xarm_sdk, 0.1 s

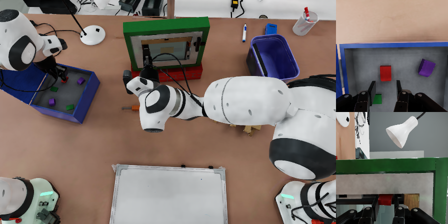R 557 92 234, 99 13 -1, 1 0 100, 29. L 494 491 111, -1 0 -100, -25 -97 0, 38. Camera 0 2 927, 38 0 -93, 1 -100 1
right.set_servo_cartesian([557.0, 92.4, 234.4, 90.7, 0.0, 97.6])
right.set_gripper_position(278)
left.set_servo_cartesian([494.3, 490.6, 110.7, 179.8, 0.3, -14.6])
left.set_gripper_position(364)

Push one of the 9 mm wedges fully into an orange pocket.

right.set_servo_cartesian([542.8, 90.4, 234.2, 90.4, 0.0, 97.5])
right.set_gripper_position(284)
left.set_servo_cartesian([495.3, 492.3, 94.7, 179.6, 0.3, -14.1])
left.set_gripper_position(360)
